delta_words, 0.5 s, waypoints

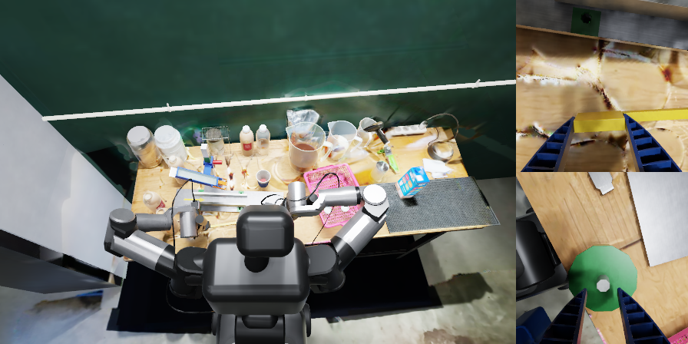R 84 1206 442, -20 98 7, 32 0 95, 34. L -312 1316 459, -3 97 26, 99 -1 16, 55. Camera 1344, -1 86 51, 100 2 0

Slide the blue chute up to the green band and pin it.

R right 0 tipaway 0 open 1 L left 1 down 2 near 1 tipaway 0 open 12
